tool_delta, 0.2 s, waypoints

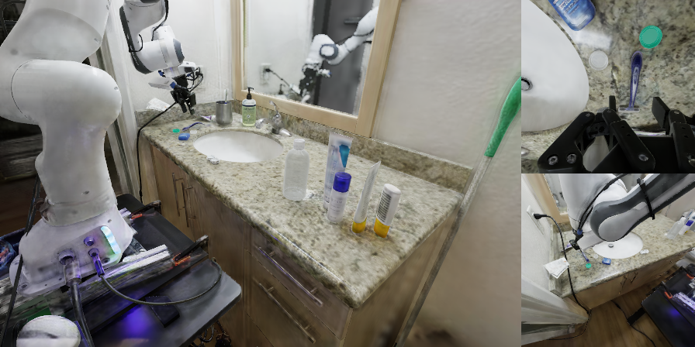R -323 291 1187, 16 97 21, -80 0 60, 49. Camera 380, 1 45 89, 100 -2 0

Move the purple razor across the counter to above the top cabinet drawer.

R488510515501496502501
